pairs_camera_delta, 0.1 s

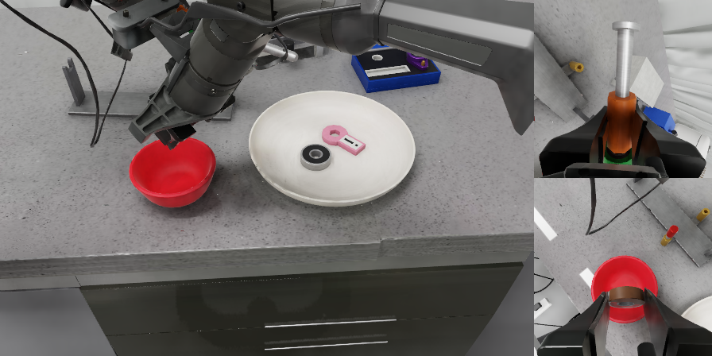R -101 -62 559, -43 36 83, 62 -55 56, 36. L -122 -220 677, 43 6 90, 39 -91 -12, 24. Camera 480, -2 -69 -72

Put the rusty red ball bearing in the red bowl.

R: position x=-6 y=+8 z=+16 rotation rx=+0.5 ry=+1.7 rz=-2.4 grip=-36 | L: position x=-1 y=+2 z=+3 rotation rx=-0.3 ry=-0.2 rz=+0.0 grip=-24
